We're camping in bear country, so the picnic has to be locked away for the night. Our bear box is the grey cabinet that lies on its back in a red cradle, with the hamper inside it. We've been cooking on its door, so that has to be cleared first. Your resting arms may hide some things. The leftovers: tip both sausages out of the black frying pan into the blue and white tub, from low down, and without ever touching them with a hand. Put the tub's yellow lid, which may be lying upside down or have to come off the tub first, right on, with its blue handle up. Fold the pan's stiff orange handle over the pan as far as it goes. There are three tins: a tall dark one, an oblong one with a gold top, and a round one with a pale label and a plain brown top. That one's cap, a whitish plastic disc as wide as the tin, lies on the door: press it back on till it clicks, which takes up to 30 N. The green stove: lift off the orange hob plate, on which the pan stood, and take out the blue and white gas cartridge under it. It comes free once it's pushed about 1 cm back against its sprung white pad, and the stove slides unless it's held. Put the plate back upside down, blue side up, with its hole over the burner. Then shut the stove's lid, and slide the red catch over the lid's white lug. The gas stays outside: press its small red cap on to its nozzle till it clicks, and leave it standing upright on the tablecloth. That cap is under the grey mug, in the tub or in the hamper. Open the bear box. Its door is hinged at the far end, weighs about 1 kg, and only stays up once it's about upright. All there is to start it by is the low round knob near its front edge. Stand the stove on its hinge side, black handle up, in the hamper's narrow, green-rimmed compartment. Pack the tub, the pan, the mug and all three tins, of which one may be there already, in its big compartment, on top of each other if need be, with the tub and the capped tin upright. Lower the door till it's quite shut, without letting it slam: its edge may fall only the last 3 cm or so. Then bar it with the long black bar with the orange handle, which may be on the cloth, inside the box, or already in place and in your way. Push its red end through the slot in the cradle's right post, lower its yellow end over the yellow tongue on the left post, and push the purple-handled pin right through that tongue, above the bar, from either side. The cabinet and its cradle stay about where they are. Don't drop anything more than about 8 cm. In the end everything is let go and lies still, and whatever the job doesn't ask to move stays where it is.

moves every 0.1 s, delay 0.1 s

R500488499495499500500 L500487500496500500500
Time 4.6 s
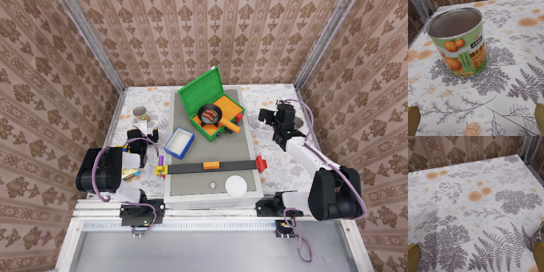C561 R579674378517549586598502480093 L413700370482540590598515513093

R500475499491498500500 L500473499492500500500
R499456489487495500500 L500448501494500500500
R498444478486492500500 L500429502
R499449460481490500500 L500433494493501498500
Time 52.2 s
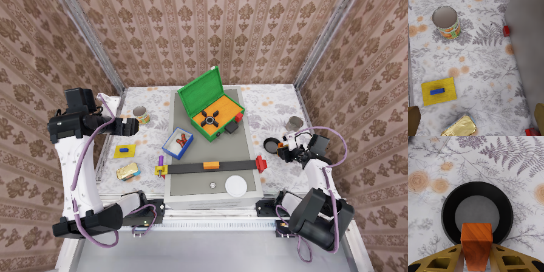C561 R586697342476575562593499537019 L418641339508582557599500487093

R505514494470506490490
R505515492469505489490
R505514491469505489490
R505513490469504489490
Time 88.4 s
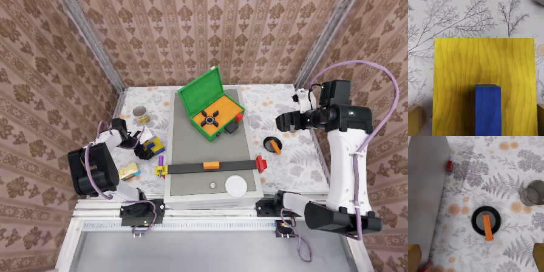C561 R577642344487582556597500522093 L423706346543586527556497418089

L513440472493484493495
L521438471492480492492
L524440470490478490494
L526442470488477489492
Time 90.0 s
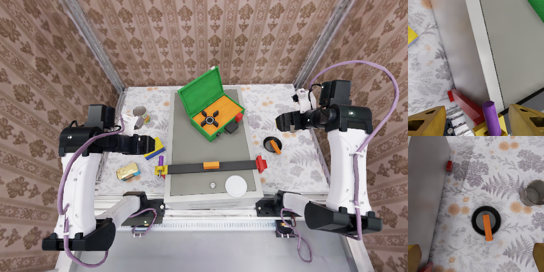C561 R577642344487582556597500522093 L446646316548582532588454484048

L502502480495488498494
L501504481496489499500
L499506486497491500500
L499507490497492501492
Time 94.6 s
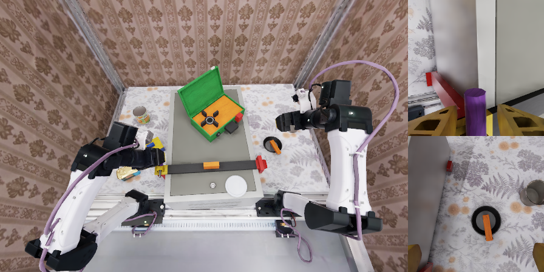C561 R577642344487582556597500522093 L455656308548584527586450504032

hold
hold
hold
hold
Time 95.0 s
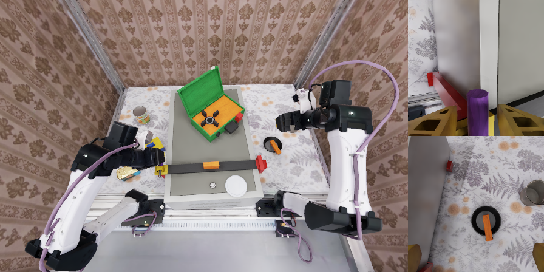C561 R577642344487582556597500522093 L455657308547584528587450505032

L500500500500501499468
L500500500500501499468
L500500500500501499484
L501500499500501499484
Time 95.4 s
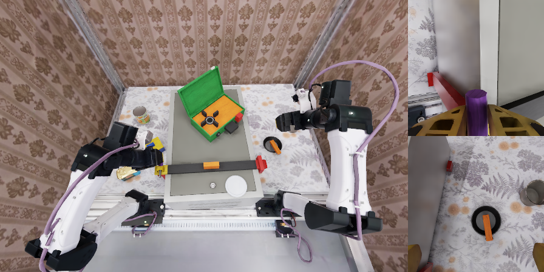C561 R577642344487582556597500522093 L455657308547584528587450505016

L501500499500501499484
L501500503
L500499506501502499490
L500499511
L500498514
L500498518
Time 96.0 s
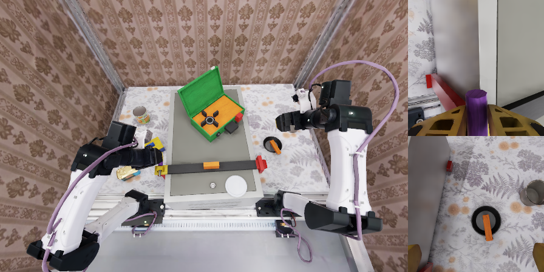C561 R577642344487582556597500522093 L454656309549583528586448504016

L500497520
L499496520503501502490
L499496522503501502490
L498495523503502503490
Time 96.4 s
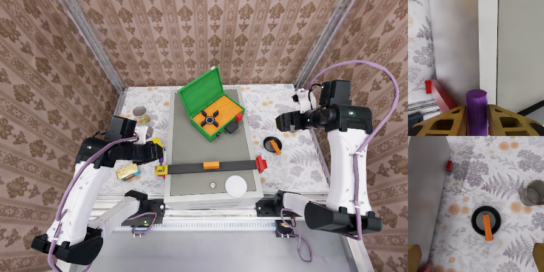C561 R577642344487582556597500522093 L455657314549583527585448504016

L498494524502503503490
L491486523505506506490
L484477520508509509490
L473486517509510512490
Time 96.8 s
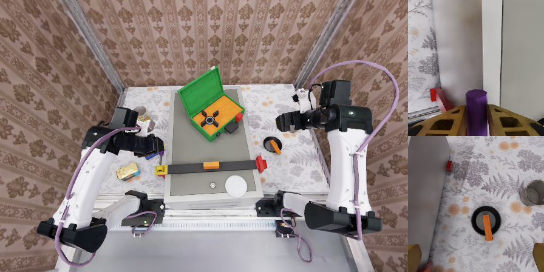C561 R577642344487582556597500522093 L453657322547585526587451503016

L465500509507510515490
L465514503502509516490
L472526496499509516490
L477537491497510515490
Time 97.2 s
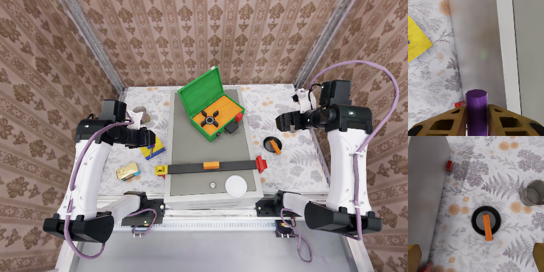C561 R577642344487582556597500522093 L444655328539586532592461493016

L478544488496509515490
L480541491500507515490
L483536494504506514490
L484536495506506514490
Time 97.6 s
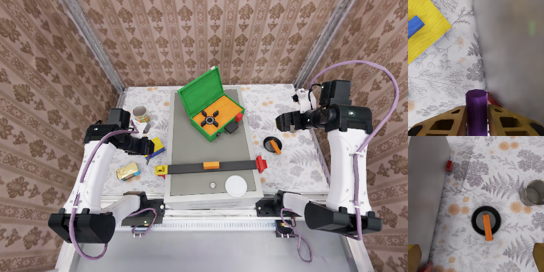C561 R577642344487582556597500522093 L439670324531592523595471488016

L488537496506505513490
L492538497506505513490
L496538498506505513490
L499538499507505512490
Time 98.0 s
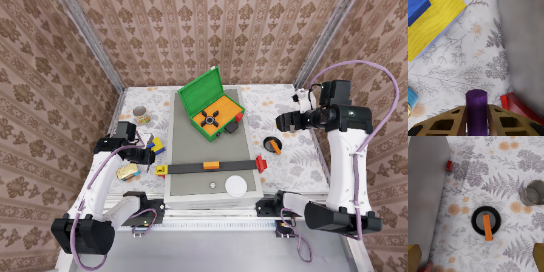C561 R577642344487582556597500522093 L436685320522595522597482482016

L500537500507504511490
L501536501507503510490
L500521505507501508490
L499518506506500506490
